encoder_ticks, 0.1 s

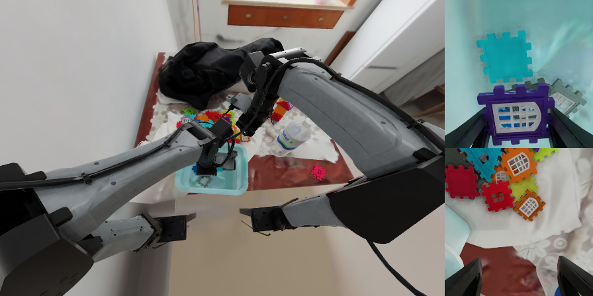R joints 19 97 89 -75 4 -25, 318 -135 161, 14 -2 -99, 68 -73 11, 66. L joints -44 94 63 -56 -1 50, 210 28 58, 4 -2 -100, -100 8 -5, 52. Camera 61 4 552, 41 -7 -91, -9 -100 4
2259,3147,3060,1195,2090,1762,66,1545,3122,2765,1409,2036,2618,52

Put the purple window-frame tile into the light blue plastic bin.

2278,3302,3198,1238,2083,1622,65,1534,3144,2723,1445,2064,2613,50
